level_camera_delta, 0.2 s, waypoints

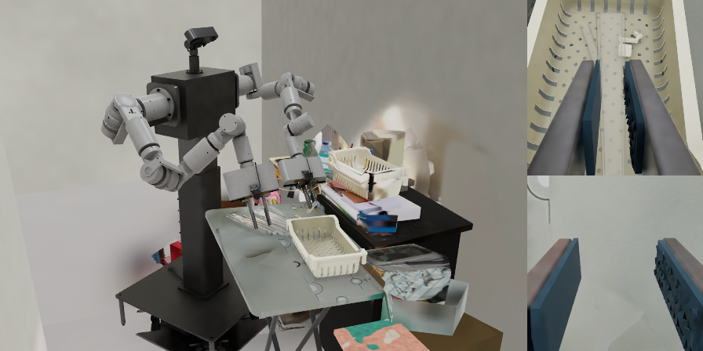R -4 687 1445, 26 87 -42, -96 17 -23, 34. L 170 699 1623, 23 62 -75, -95 -1 -30, 11. Camera 856, 0 34 94, 100 0 0

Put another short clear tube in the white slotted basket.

R500500500500500500501 L500500500500500500496
